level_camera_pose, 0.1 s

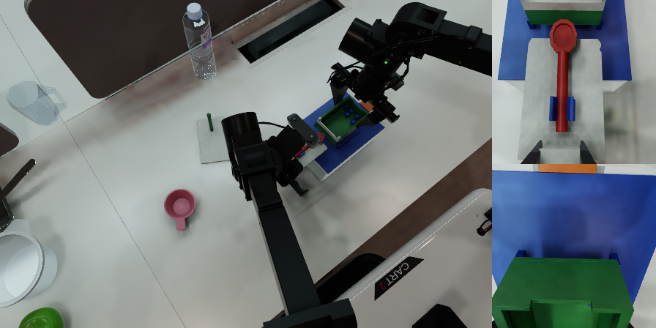R 233 649 379, -14 99 -10, 63 1 -78, 66. L 94 650 267, 50 77 40, 63 0 -78, 24. Camera 772, 0 93 37, 100 0 0
R558662345486599490563501422066 L524662317550577540563500422024

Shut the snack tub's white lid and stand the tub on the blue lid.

R558662345486598490563501422052 L524662317550577540563500422010
